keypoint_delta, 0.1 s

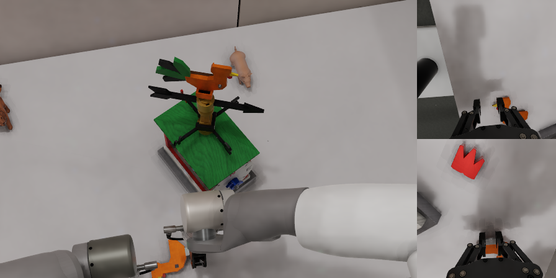R -28 1043 217, -11 99 -2, 16 0 -99, 16. L -136 1000 141, 0 100 1, -17 -1 99, 26. Camera 1065, 0 92 39, 100 0 0

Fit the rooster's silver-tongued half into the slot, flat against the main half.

R504474503495499479489498510 L500500500499500504501500495
